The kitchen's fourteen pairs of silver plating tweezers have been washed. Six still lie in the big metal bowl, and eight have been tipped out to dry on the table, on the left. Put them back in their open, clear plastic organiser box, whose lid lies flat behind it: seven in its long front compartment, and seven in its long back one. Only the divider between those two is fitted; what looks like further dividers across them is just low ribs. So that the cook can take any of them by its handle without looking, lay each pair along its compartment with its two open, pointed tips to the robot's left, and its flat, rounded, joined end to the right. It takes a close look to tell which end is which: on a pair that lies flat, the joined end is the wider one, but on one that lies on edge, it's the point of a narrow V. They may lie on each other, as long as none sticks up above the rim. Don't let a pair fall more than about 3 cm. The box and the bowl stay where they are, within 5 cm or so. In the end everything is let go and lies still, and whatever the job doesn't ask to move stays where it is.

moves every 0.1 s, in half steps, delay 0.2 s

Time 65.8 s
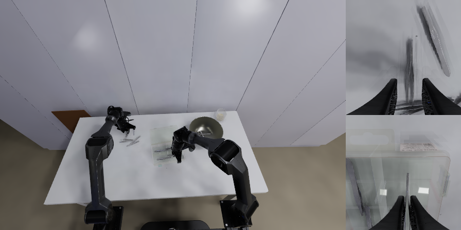C551 R501720349485599495518498402006 L417723391497600502597503477025

R504524494 L502510500
R504524494 L504510502498500500500
R506524492 L504510502
R506524492 L502510500
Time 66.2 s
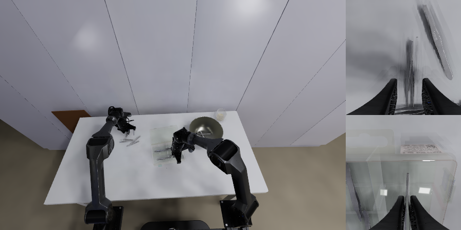C551 R500723349485599495518498402006 L417725391497600501597503477025

R506518494 L502512500
R504514494 L504512500498500500500
R506510494 L504514500
R506508494 L502514500
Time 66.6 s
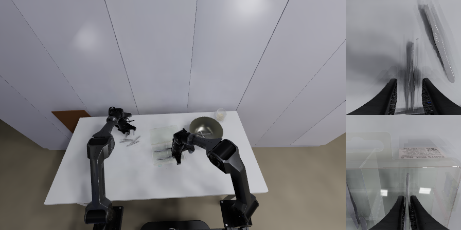C551 R500725349485599495517498401006 L417727391497600500597503477025

R506508494 L502514500
R506508494 L502514502
R506508494 L502514500
R500500500500500500495 L500500500
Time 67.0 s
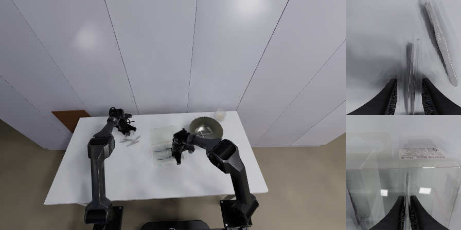C551 R500726349485599495517498401006 L417728391497600499597502477025

R500500500
hold
hold
R500500500500500500514 L502502500500500500475
R500500500500500500507 L502502500500500500475
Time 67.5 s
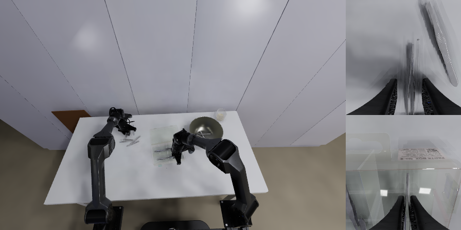C551 R501726348485599495517498401006 L417728391497600499597502477025

L502502500500500500489
L502502500500500500495
L500502500500500500495
L500502500500500500495
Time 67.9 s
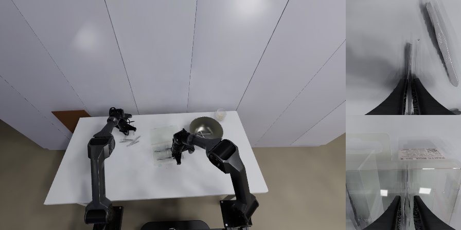C551 R501726348485599495517498401013 L417728391497600499597503477006

hold
R500486500 L502494500
R500472500 L502488500502500500495
R500448500 L500474500504500500495
R498424502 L500460500508500500495
R500426504506486502500 L506452496508502502495
R504440502510474503500 L510454493508506504495
R512452507514462503500 L523460487508510506495
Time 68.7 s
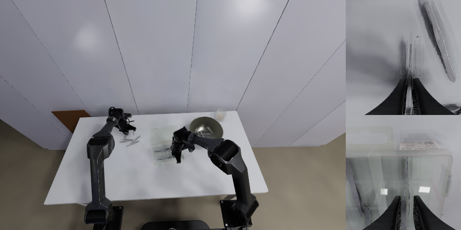C551 R500720349484599495517498402013 L417726390497600500597503477006

R518456509516456503500 L535464482506514506495
R525460511516454503500 L543470478506516506495
R533464514516454501500 L545472476506516506495
R539468520516456499500 L545474474506518506495
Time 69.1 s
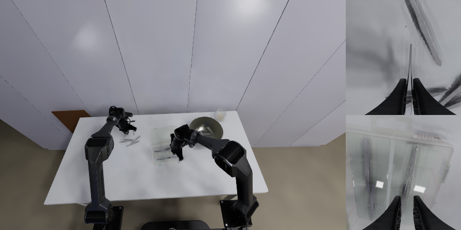C551 R500712349481598499535506407013 L420720388494600502596506472006

R539468522516456499500 L543476474506518506495
R541472522516458497500 L546478472504518506495
R543474522516458497500 L546480472506518506495
R545476522516458497500 L546480472506520506495
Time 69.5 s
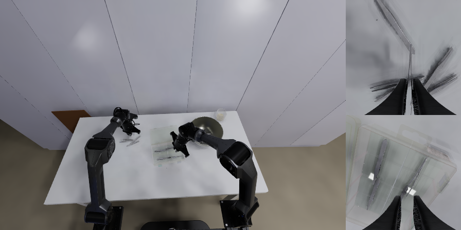C551 R504708352479598502556514418013 L427718383491599504592510463006

R545478522516458495500 L546482472506520506495
R545478524516458495500 L545482474506520506495
R543480524516458495500 L546484472506520506495
R545480524516458495500 L546484472506520504495
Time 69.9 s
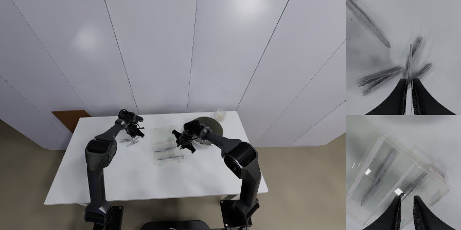C551 R509705356478597505573520434013 L434716378487599506587514453006

R545482524516458493500 L546484472506520504495
R545482524516460493500 L546484472508520504495
R545484524516460493500 L546486470508522504495
R545484524517460491500 L546486470508522504495
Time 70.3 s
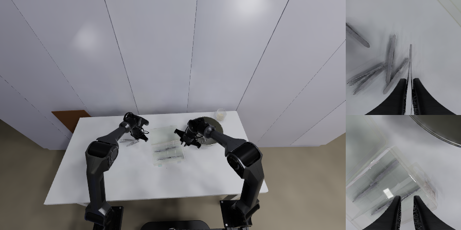C551 R514703359478597508585523453013 L442714373485598509581517443006

R547484523517460491500 L546488472508522502495
R547486525517458491500 L546488472508522502495
R545486524517458491500 L546488472508522502495
R545486526517460491500 L548488471508522502495
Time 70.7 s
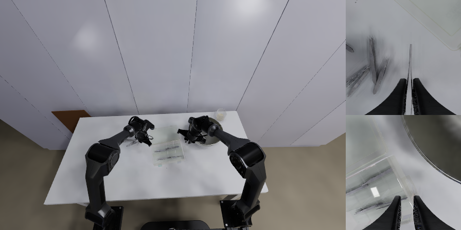C551 R520702363479597510594523474013 L449713368484598513572521434006

R545486526517460491500 L548488471508522502495
R545488528517460489500 L548490471508524502495
R542488530517460489500 L546492470508524502495
R542488532517460489500 L546492470508524502495
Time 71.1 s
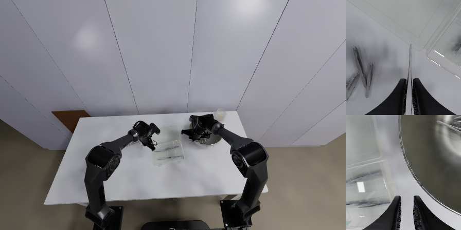C551 R525701366480597512598521497013 L456712363484597518562524425006

R542486534517460489500 L546492470508524500495
R542488534517458489500 L546492470508524500495
R542490534517458489500 L546492470508524500495
R542494534515458489500 L546494470508524500495
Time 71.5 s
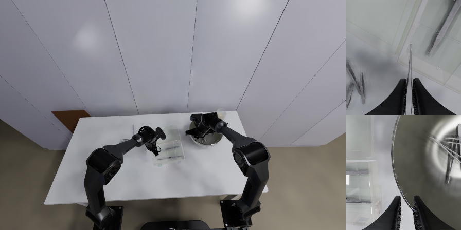C551 R531701369481597514597516520013 L464712358484596523551527418006

R540498536515460487500 L548496469508524500495
R540500536513460487500 L548498469508524500495
R540502534513460487500 L548498469508524498495
R542502534513458487500 L546500470506524498495
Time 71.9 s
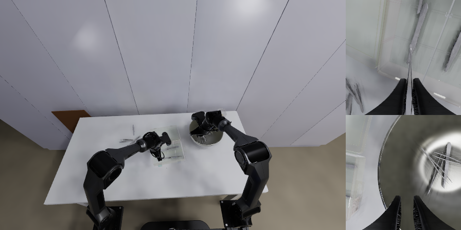C551 R536701373482597515590510542013 L471712353487595527538530413006

R542504534513458487500 L546502470506522498495
R542506534513458485500 L541504474506522500495
R540506534511458485500 L535508478506520500495
R540508534511458485500 L525510483504516500495
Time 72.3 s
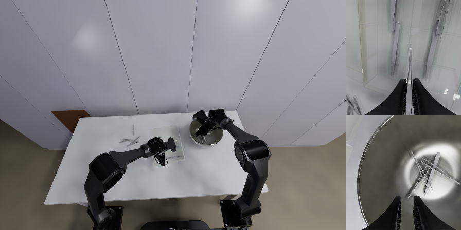C551 R542702376484597516579503561013 L478713348490594531526533409006

R538510534511458487500 L517514489502512500495
R538514530509456486500 L510514493500506502495
R536516532509456484500 L506514494
R534518530507456484500 L504508496
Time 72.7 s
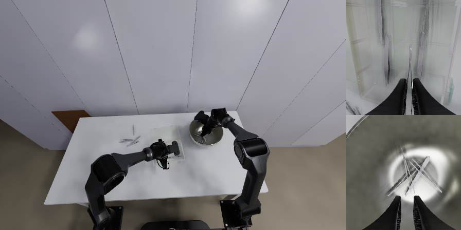C551 R547705380486598516563496578013 L482714346492594534518535408006

R532520530507456486500 L502504498
R531522526505456486500
R525522523505460488500 L504502498
R521518519505466490500 L504502498
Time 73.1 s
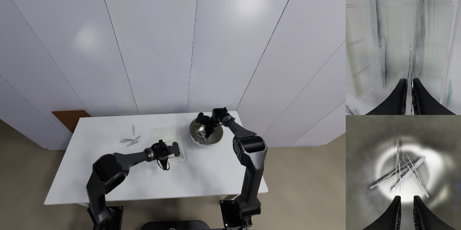C551 R551709383489598515541491591013 L482715346492594534517535408006

R517514517505468490500 L504500498
R515512517505468490500 L504500498
R513512517505468490500 L504500498
R511506515504478492500 L504500498
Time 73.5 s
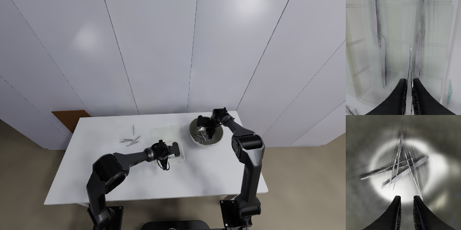C551 R553713384490599512522490597013 L482716346491594534517535408006

R511506513504478494500 L504500498
R511506513504474492500
R511504513504476494500
R509502511504482494500
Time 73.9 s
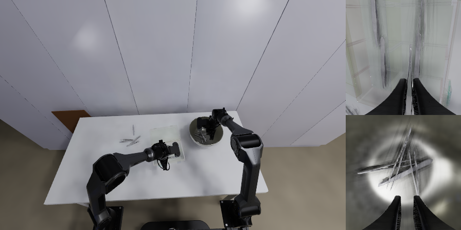C551 R553716384491599511508489599013 L483716346492594534517535408006

R509498511504490496500
R509496511504496496500
R509496511
R509496511
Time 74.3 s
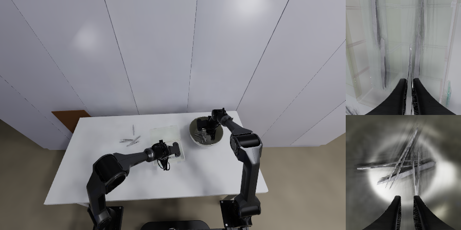C551 R553717384491599511500489599013 L483715346492594534517535408006

R507496510
R507496510
R507496510
R507494510
R507494510
R508496508
R506496506
R506496506
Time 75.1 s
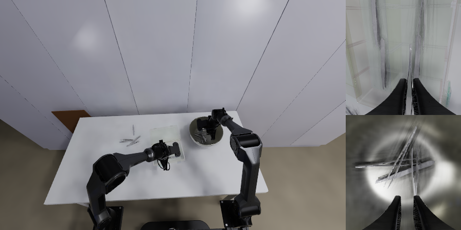C551 R553716385492599512499488599013 L483716346492594534517535408006

R506498506
R506496506
R506498506
R506498506
R506496506
R506496506
R506498506
R506496504
R506498504
R506498506
R506498504
R506496504
R506498504
R506502506504498500506 L498506502
R501508510506496500506 L498512504
R501512510508496500500 L498516506
R502512504 L498512506
R502514504504498498500 L496512506
R504516506506496498500 L494514506
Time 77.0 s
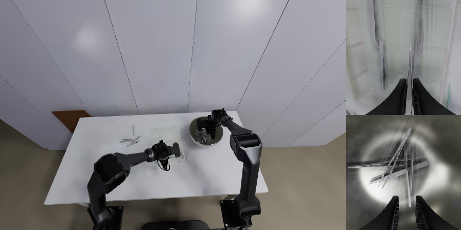C551 R553717387491598515497485599018 L483717346492594534516535408006

R502516508508494498500 L494516508
R502514506506496498500 L494514506
R502512504 L492514508
R502514502 L492516508
